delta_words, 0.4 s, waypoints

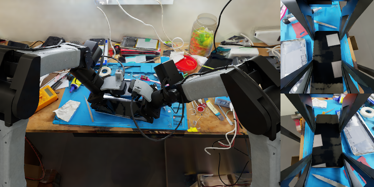R -18 679 475, -73 68 13, 18 1 98, 75. L -94 668 492, 55 83 -13, -19 -2 -98, 71. Camera 703, 0 78 62, 100 1 0

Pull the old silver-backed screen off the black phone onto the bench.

R right 5 down 8 near 2 cw 1 tipright 2 close 13 L right 6 up 14 away 1 tipaway 1 cw 1 tipright 2 close 14
